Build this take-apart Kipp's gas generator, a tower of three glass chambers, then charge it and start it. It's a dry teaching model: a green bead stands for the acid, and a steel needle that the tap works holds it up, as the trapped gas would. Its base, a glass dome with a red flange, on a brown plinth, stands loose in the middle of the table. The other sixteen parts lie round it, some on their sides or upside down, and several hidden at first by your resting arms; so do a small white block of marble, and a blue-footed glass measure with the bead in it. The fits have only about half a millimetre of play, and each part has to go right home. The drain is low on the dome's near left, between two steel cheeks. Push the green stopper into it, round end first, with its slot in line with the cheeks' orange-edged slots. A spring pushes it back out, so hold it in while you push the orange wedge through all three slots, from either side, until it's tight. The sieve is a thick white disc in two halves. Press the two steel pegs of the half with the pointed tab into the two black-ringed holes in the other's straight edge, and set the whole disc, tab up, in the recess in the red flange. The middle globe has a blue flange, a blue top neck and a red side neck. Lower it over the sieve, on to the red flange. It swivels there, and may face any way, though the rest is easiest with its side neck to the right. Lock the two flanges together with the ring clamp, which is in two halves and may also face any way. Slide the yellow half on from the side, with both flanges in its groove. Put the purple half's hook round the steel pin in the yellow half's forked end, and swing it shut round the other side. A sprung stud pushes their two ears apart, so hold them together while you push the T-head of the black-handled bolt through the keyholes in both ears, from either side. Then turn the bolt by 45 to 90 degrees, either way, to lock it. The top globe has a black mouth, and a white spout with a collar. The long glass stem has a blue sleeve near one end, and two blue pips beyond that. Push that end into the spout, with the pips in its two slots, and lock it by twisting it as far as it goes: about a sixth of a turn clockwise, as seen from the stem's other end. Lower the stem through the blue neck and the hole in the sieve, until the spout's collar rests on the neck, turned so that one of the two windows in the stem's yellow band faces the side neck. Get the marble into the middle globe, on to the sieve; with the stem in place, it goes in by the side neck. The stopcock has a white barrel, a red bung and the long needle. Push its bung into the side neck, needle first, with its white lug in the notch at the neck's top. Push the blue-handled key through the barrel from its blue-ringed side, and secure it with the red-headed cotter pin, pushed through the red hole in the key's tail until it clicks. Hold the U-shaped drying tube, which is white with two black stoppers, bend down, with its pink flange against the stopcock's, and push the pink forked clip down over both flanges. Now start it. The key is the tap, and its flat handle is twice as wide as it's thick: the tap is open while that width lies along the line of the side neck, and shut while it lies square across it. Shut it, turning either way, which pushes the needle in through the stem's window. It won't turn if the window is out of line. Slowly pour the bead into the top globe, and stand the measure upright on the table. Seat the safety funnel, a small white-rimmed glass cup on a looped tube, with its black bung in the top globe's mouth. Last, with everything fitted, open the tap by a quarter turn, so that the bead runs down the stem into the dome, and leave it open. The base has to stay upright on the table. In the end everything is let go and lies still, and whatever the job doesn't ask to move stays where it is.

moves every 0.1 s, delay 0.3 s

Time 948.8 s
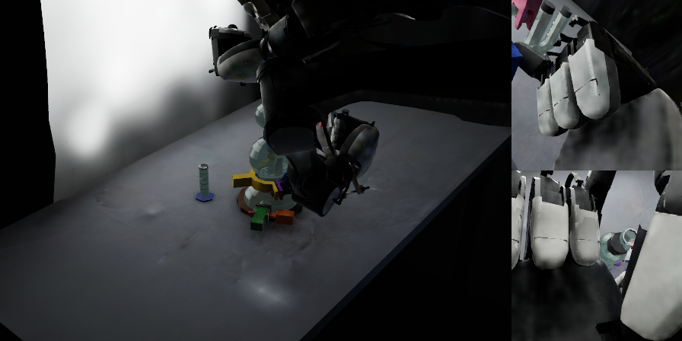C530 R492587529511500599561421494031 L527645531455558568585504552015

L500499500490499515490
L500499500490499516490
L500499500490500516490
L500499500490500515490
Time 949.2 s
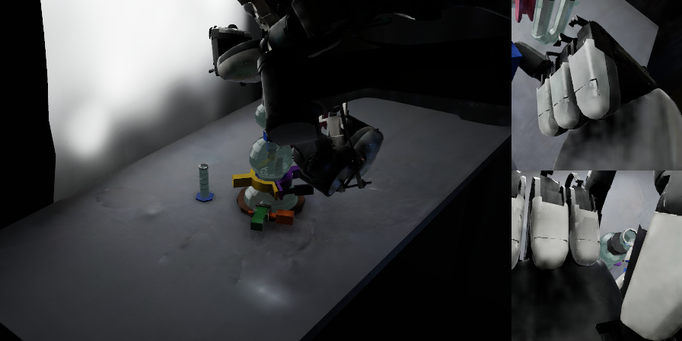C530 R492587529511500599561421494031 L528645531444556561582528550015

L500499500491499515490
L501499501491499515490
L501500501491499514490
L502500501490500514490
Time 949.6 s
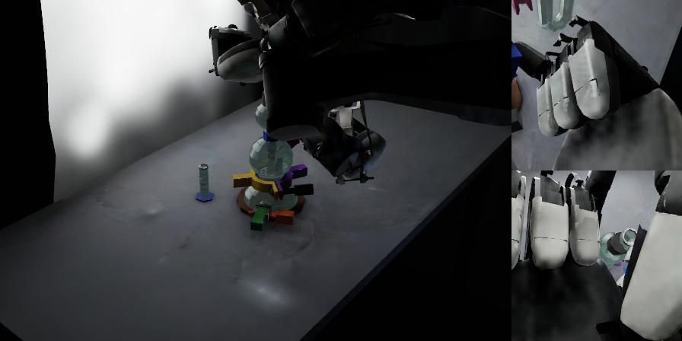C530 R492587529511500599561421494031 L528645531432549554573551545015

L502500500490501514490
L502500500490500515490
L502501500490500515490
L502501500490500515490
